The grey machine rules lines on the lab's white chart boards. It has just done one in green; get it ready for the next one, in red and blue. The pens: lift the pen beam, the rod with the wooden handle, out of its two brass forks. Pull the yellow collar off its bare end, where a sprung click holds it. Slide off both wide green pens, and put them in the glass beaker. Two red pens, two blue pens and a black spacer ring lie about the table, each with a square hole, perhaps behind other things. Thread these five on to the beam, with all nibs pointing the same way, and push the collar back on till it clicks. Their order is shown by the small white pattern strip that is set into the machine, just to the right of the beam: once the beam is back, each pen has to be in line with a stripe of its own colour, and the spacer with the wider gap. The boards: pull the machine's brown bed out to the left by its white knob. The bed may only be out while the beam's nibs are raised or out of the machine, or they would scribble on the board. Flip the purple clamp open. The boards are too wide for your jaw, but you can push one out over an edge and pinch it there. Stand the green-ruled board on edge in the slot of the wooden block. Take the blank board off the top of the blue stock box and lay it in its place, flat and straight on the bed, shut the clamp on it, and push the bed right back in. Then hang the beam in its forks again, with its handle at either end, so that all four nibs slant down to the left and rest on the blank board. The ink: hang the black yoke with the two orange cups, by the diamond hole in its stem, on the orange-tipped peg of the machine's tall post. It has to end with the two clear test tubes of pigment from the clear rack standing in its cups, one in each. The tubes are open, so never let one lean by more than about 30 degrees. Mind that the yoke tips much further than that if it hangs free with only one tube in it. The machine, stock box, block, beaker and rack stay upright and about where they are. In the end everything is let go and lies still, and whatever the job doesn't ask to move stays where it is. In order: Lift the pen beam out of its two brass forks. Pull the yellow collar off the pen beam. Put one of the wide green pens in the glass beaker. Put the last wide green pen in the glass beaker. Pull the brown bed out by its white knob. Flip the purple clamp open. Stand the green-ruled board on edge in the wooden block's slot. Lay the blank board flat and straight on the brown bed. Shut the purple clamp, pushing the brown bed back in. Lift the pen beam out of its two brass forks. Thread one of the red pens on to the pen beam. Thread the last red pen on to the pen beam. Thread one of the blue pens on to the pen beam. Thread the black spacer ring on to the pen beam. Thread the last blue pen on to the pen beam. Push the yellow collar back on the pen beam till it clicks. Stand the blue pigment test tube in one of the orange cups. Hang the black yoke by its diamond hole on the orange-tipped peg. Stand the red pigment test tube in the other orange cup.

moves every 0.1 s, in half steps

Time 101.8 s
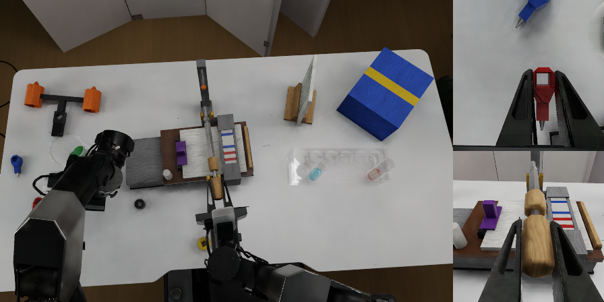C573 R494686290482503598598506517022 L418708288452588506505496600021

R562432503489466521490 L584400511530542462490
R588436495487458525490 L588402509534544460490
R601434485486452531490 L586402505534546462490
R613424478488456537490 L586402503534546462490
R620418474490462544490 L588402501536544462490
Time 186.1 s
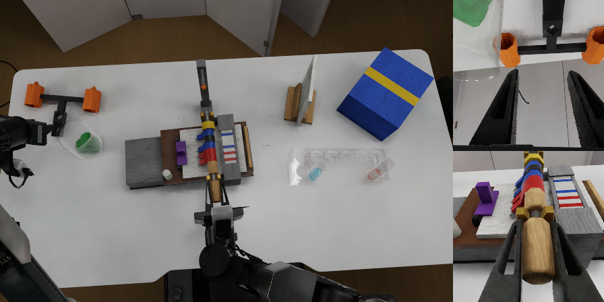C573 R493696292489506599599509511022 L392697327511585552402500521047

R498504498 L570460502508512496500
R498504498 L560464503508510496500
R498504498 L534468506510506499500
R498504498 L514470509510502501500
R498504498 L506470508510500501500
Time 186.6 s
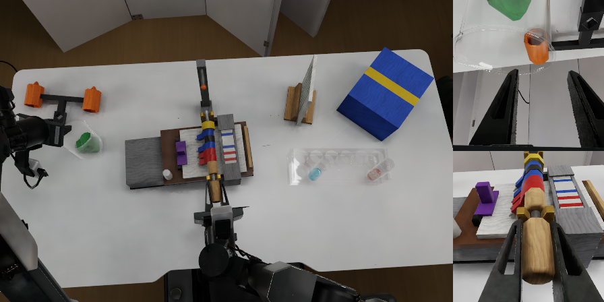C573 R492696292489506599599509510022 L402696326516585551404502527047

L502470508510500501500
L502470508510500499500
L502470508510500499500
L502478506508500500500
L500486504
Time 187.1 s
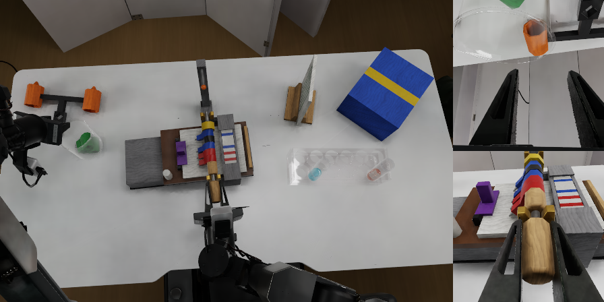C573 R492696291489506599599509510022 L402693327515583554404500527047

L500494502
hold
hold
R500500500500500500529 L494510496
R500500500500500500530 L488522491502498500500
R505496478500500502523 L489530489
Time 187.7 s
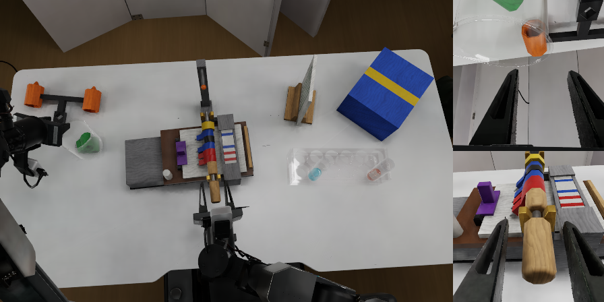C573 R492696291489506599599510510048 L401695327515582556403500526047

R508492456 L490530491
R513484441 L496532496
R520476435 L498534498
R538466456 L498532496
R551458477498498500500 L498530496
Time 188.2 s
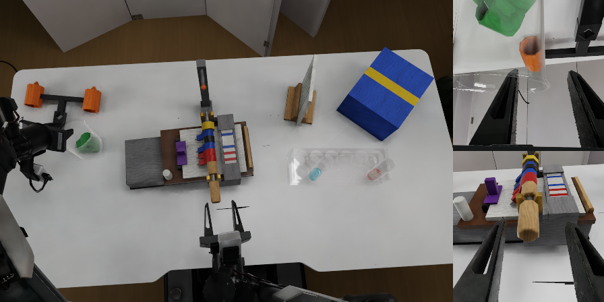C573 R497691278488506599599510511050 L400702326515582556403500526047

R580464502496502498500 L498518498
R601474516494504494500 L498508498
R625496531491504489500
R638512538489504487500
R650512532486502491500
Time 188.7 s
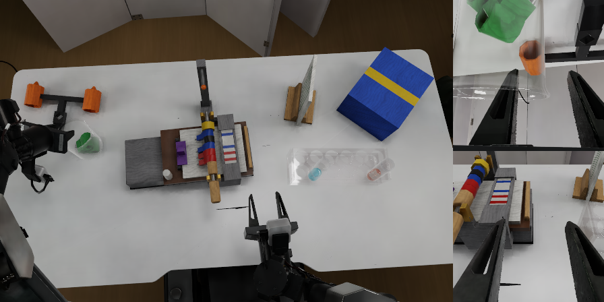C573 R523688283489514598599504511050 L400703326515582556403500526047

R653504524486498497500
R647502520486506497500
R641510518486514493500
R603514514488512491500
R578514510492512492500
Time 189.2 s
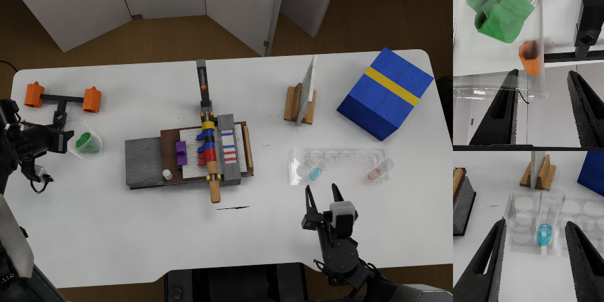C573 R552690288493525597600501507050 L400703326515582556403500526047

R540508504496508496500
R518506501
R506502498
R504502498
R504502498
R504502500
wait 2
